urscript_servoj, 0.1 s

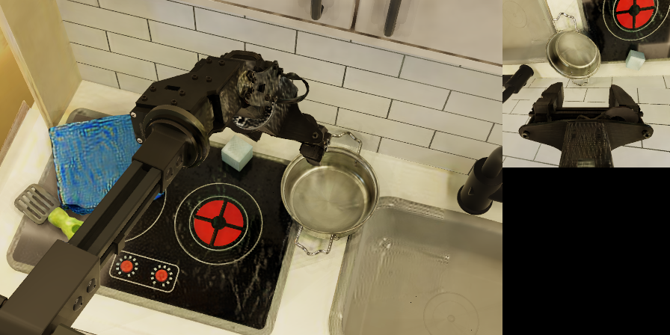R joints -8 7 12 -15 50 8, 362 -87 127, 32 -26 -91, 19 96 -21, 56. Camera -8 -163 795, 44 13 -89, 28 -96 0
servoj([-0.1424, 0.1158, 0.2071, -0.2684, 0.8716, 0.1447])
rq_move(0)

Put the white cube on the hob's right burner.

servoj([-0.1260, 0.1349, 0.1979, -0.2608, 0.8747, 0.1770])
rq_move(27)
